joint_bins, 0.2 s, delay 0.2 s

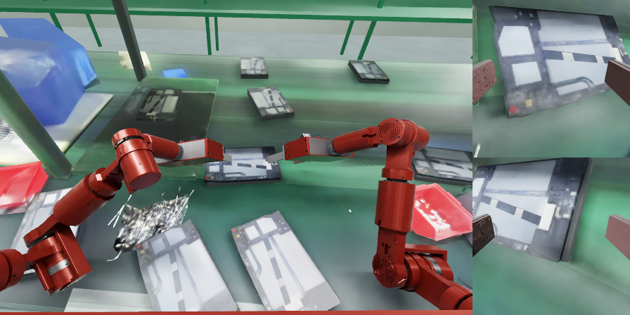R joints 141 -97 -83 -84 20 102 -4, 586 -150 83, 48 49 -73, 32 -87 -37, 94. L joints -127 -95 146 -104 -11 87 -60, 578 63 87, 54 -42 -73, -21 -91 37, 94. Torso joints 528. Base. Head 0 45. Camera 108 0 569, 71 -1 -71, 0 -100 0

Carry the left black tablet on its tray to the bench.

128 128 128 128 128 128 128 255 128 128 128 128 128 128 128 255 128 135 131 128 128 128
